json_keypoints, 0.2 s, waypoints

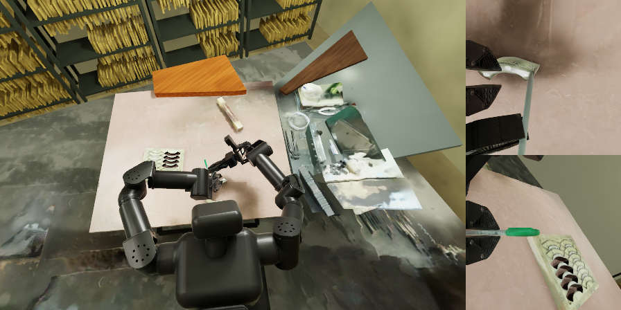R 488 39 81, -19 88 -43, 85 -8 -53, 7. L 447 -10 42, 51 -25 -82, 85 4 52, 18. Camera -128 -48 1300, 50 -3 -87, -8 -100 -1
{"right": {"points": [510.8, -66.8, 132.4, 476.9, 40.3, 88.1, 499.8, 38.2, 73.7]}, "left": {"points": [385.4, 20.6, 140.9, 463.0, -9.0, 52.3, 430.4, -10.4, 32.4]}}

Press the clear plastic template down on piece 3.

{"right": {"points": [528.0, -68.6, 146.0, 497.7, 38.2, 99.4, 514.6, 36.5, 88.8]}, "left": {"points": [383.7, 21.0, 138.8, 460.6, -8.1, 49.3, 427.6, -9.4, 29.6]}}
